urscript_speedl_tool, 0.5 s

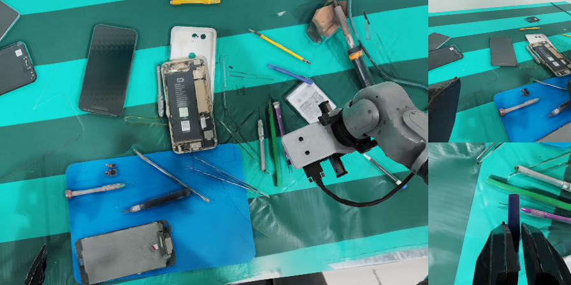R 138 801 113, -39 90 -21, -40 4 91, 9. L -255 678 -16, 28 24 93, 96 -7 -27, 80. Camera 859, 0 99 16, 100 0 0

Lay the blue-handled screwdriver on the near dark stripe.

speedl(in_tool([-0.002, -0.124, 0.003, 0.59, 0.12, -1.11]), a=5) # right
rq_move(255) # right
speedl(in_tool([0.000, 0.000, 0.000, 0.00, 0.00, 0.00]), a=5) # left
rq_move(0) # left
